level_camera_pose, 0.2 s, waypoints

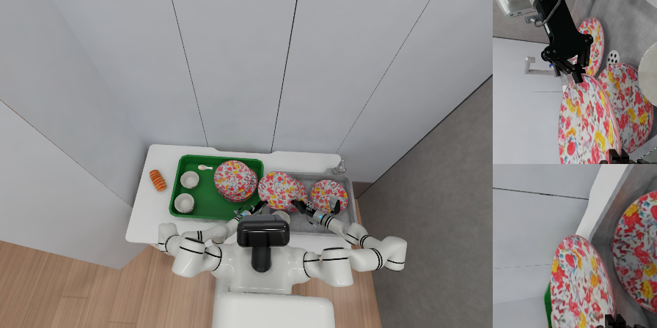R 242 1280 437, -69 40 61, 29 92 -28, 3. L 102 1274 433, 67 42 61, -27 91 -32, 2. Camera 1435, 0 89 46, 100 0 0
R560820359431540561529592472003 L525819358567542561473591468002

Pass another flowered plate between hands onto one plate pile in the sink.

R560820359431540561528592472000 L526818358568541561472591469000
